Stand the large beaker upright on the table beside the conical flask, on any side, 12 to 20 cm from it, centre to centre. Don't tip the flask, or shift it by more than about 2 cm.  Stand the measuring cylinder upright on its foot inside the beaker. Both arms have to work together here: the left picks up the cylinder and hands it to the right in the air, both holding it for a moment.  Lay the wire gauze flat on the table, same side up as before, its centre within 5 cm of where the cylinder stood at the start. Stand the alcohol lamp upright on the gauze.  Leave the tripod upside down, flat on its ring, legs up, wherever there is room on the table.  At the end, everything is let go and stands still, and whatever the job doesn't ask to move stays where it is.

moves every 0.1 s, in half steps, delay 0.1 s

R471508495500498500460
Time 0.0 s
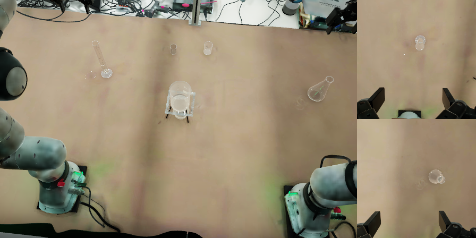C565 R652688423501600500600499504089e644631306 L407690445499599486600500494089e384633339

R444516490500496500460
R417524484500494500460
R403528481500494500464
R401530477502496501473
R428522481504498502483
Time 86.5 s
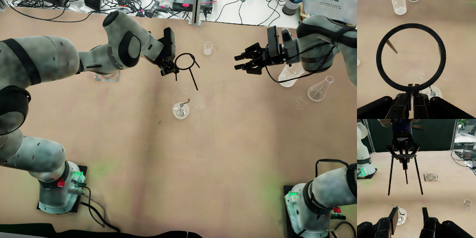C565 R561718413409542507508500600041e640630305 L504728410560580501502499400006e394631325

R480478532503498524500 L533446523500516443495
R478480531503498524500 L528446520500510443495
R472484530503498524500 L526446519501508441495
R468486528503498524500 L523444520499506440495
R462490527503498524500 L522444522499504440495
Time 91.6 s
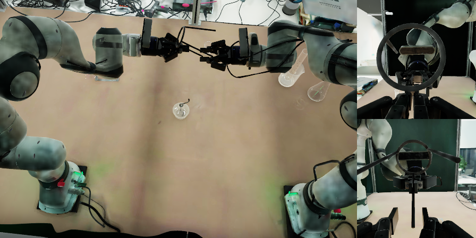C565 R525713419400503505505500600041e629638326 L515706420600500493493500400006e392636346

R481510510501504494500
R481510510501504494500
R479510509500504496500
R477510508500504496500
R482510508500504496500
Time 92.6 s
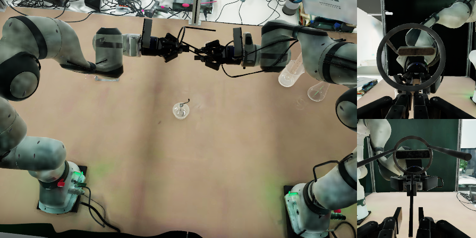C565 R520714419400503505505500600019e627640327 L515706420600500493493500400006e392636346

R497508505498504495481
R497508505498504495491
R496508503498504495494
R496508503498504495495
R496508503498504495495
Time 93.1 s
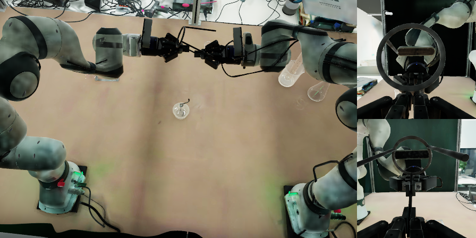C565 R520714420400503505505500600006e627640327 L515706420600500493493500400006e392636346

R497508501498502495495
R497508501498502495495
R497508501
R497508501
R497508501
R500508500
R500508500
R501506498 L502498496
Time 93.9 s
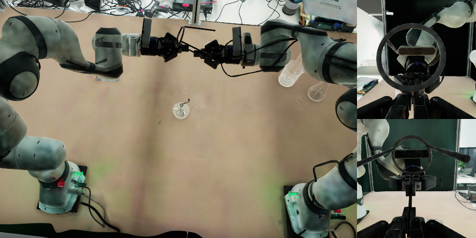C565 R520714420400504506506499600006e627640327 L514706421600500494494500400006e392636346

R502506496 L505498496
R502506496 L505498496
R502506496 L505498496
R502506496 L505498496
R502506496 L505498496500500500524
R502504496 L505496496500500500524
R502504496 L505498496500500500523
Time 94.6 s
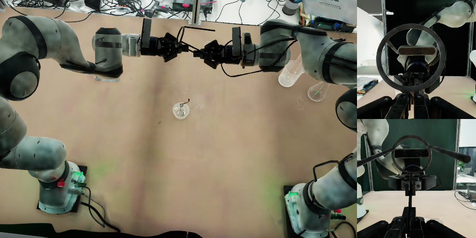C565 R519715421400505507507500600006e627640327 L515706421600500493493500400012e392636346

R505496496 L500502500500500500514
R507496499 L495504504500500500505
R509496500 L494506506
R509496500 L494506506
R509496500 L494506506
R509496500 L494506506
R509496500 L494506506
R507496499 L495506504
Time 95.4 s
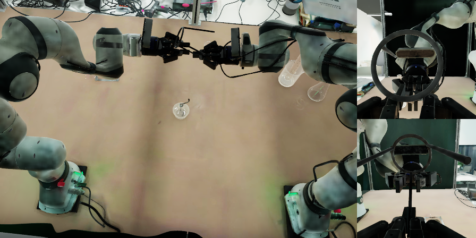C565 R519715420400506507507500600006e627640327 L515705420600500493493500400031e392636345

R506496497 L495506504
R503494495 L495506504
R501494494 L496506503
R499494493 L468506505
R499494493 L437506506
R499494493 L438506505
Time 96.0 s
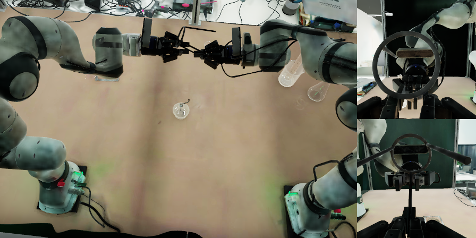C565 R520715421400506507507501600006e627640328 L514705421600500493493500400031e391636345

R523494492 L419516498499500506500
R546494491 L410524489499500513500
R563492489 L406528484498500517500
R583494486501500498495 L429536479497500526525
R593496481500500491495 L459542475496500532525
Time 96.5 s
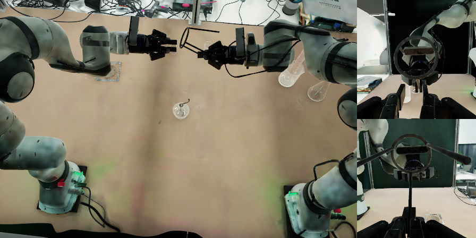C565 R525716421400507507507501600006e629639327 L501707424600502495495502400032e389634342

R599498475501500487495 L486550472496500537522
R574492474500500491495 L497544476496498532513
R567502471500500479495 L509554475495498538500
R562516466498500467495 L516568475494496547500
R564530467497500452495 L521578475496494557500
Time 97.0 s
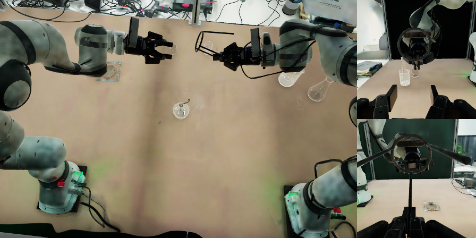C565 R542720418402519506506500600006e634635320 L500714421597522495495501400056e390632335

R567534471498502446495 L525578475497494560500
R568534471499504444495 L527572481499494559500
R568534471500504445495 L527570485499494559500
R565536470500504445495 L526570489499492556500
R562538470500504445495 L529570493499490556500
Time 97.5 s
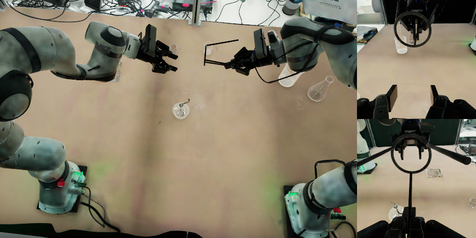C565 R554728414413550504505501600006e636632312 L504727416585553497497500400056e392632332

R561540472500504445495 L531574494497490555500
R561540472500504445495 L532576492498488554500
R563540473500502447495 L531576490496486553500
R563540473500502447495 L528574486495484550500
R565542477500502447495 L525572480493482549500
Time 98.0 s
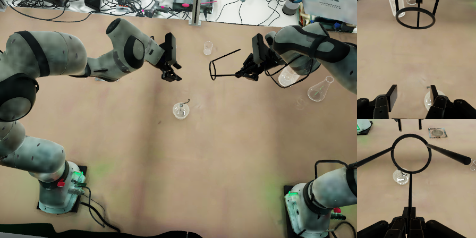C565 R568737409437578502505502600006e638631306 L507739411559581501501500400056e396633334

R567542478500502445495 L520570477493480546500
R569544479500502447495 L515568472493476546500
R571544480501502448495 L511568467490476547500
R571546480501502448495 L507568463489476549500
R571548480499500449495 L507568463489476549500
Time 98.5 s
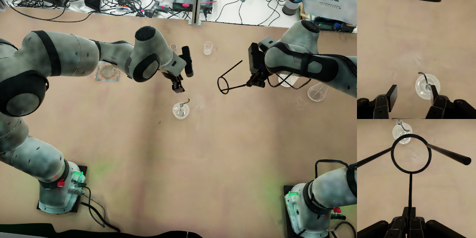C565 R584748404473596498506503600006e637630304 L509751403528596503514499401056e402636340

R570550477499500449495 L508568465491476550500
R570552477494498449495 L508568465490476551500
R570554477492498448495 L510552482493482537500
R570554477492498448495 L513536498496488523500
R543538487494500465495 L509524512500494512500
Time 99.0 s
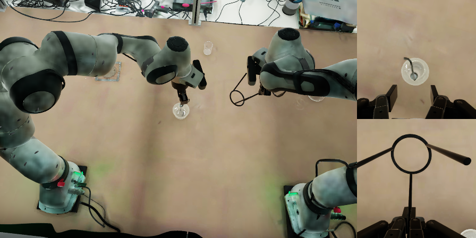C565 R599757399505600497506503600006e636631306 L509759395504600500525499403056e409640344

R543538489494500465495 L503516515501496507500
R550540489493500459495 L499510513501498507500
R547550489494498460495 L500508509501498507500
R533558493495498468495 L502508505501500507500
R517558498495498477495 L502510505
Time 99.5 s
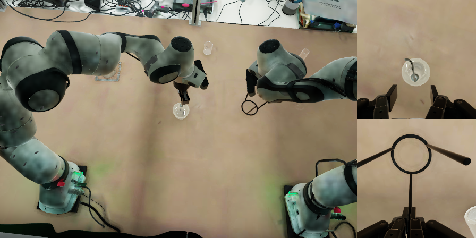C565 R611765395531595494507504600006e634632312 L509760396502600500527499404056e411642345

R504540502494500485495 L502512505
R493534505497500494495 L502512505
R486528508 L503512506
R483526511 L504510505
R482524513 L505508503
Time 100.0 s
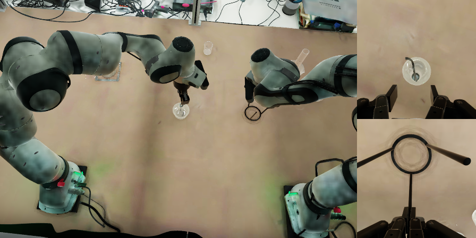C565 R615773394539592492508505600006e632635319 L509761396501600500527500404056e411642346

R479524513 L504506502
R478524515 L501502503
R478526515
R478526515
R478524515
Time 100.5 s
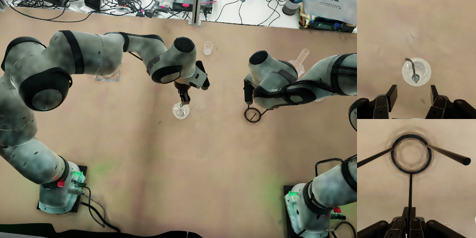C565 R615777393540591491508506600006e631636321 L509762396500600500527500404056e412643346

R478518515
R480514516
R480510516
R480506516
R480506516
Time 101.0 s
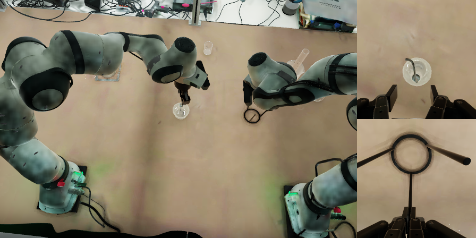C565 R615779393540591491508506599006e631637323 L509762396499600500527500404056e412643346

R480506516
R481506514
R481506514
R481506514501498503530 L500524500
R481506514501498503530 L498546499
R481506514501498503528 L499566497
R482508513501498503519 L501576498
R473486512501498503510 L504574497
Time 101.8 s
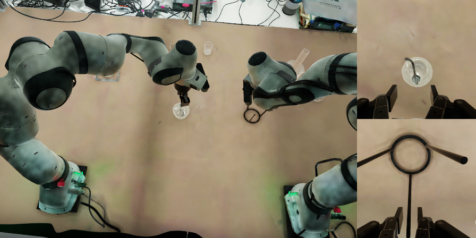C565 R614778394540591492508506600030e631637323 L509767396498600500527500404056e414644348

R465464513 L502568496
R459438512 L502560496
R457418504 L501556498503500495500
R463400496 L499546497503500495500
R471392491 L499536497
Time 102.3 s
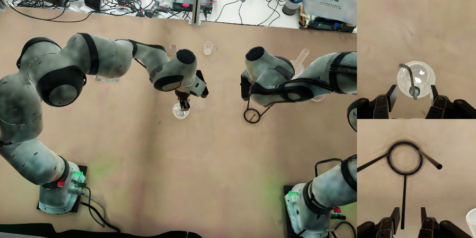C565 R610770398540591494508503600036e631636320 L509780397497600499527500404056e418649353

R480396487494498503500 L498528495
R485424485494496503500 L498516495
R488436484494496503500 L498508495
R487448482493496505500 L498502495
R486452483493498505500 L497500496
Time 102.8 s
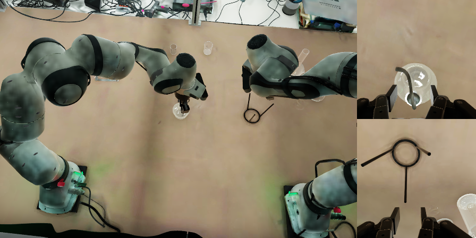C565 R609756398541591495508502600036e632633313 L510783397498600499527500404056e420651354

R485454482493498505500 L496500495
R485458485493498505500 L493498496
R484464484493496505500 L492496498
R484468484493496505500 L494492499
R484470484493496505500 L496490500
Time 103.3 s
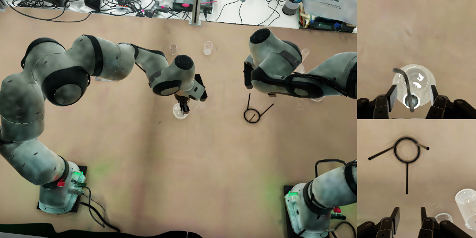C565 R609750398540591495508502600036e633632309 L509785396500600500527500404056e420651354

R484472484493496505500 L497492501
R484472484493496505500 L497496501
R484478484493498505500 L498498499500500500460
R482484483493498505500 L498500499500500500460
R482488483493496505500 L500498500498500499460
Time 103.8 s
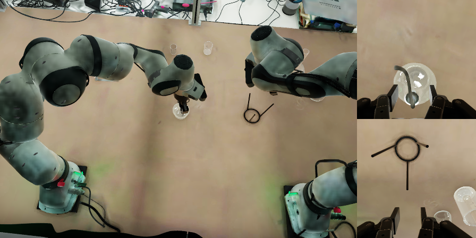C565 R609746398540591495508502600036e634632308 L509784396500600500527500404043e419650353

R482490483493496505500 L500498500498500499460
R484492484493496505500 L500498500500500500468
R484492484493496505500 L500498500498500499477
R484492484493496505500 L500498500498500499477
R484492484493498505500 L500498500498500499477
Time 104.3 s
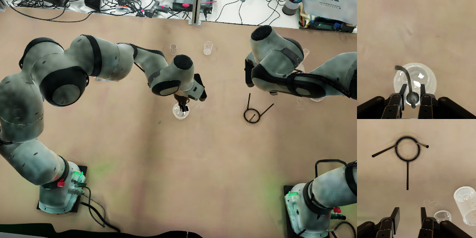C565 R609746398540591495508502600036e634631308 L509784396500600500527500404024e419650353

R484492484493498505500
R486490488494498503500
R490492490494498503500
R490494490494498503500
R489494491495498504500
